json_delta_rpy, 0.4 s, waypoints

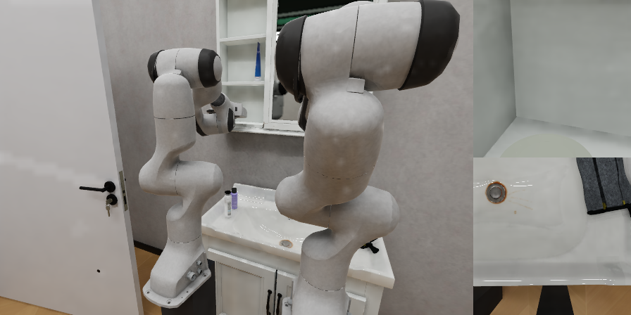R 326 -212 298, -2 1 -100, -1 -100 -1, 78. L 606 344 463, 91 23 -34, 25 -97 2, 42. Camera -506 -207 567, 88 40 -26, 42 -91 0

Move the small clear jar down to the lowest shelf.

{"left": {"position": {"x": 26.8, "y": 7.0, "z": -0.1}, "rotation": {"roll": 1.7, "pitch": -1.7, "yaw": 0.5}, "grip": 0.48}}
